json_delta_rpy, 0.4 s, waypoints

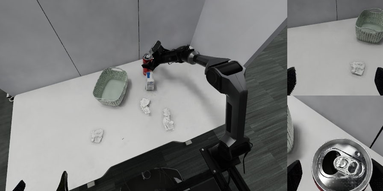R 567 -181 121, 59 59 -55, 71 -71 0, 79. L 114 299 274, 88 -9 -46, -14 -99 -9, 100. Camera 33 39 717, 47 -17 -87, -35 -94 0

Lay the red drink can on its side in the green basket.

{"right": {"position": {"x": 3.5, "y": -3.5, "z": 0.3}, "rotation": {"roll": -0.3, "pitch": -0.1, "yaw": -1.0}, "grip": 0.63}}
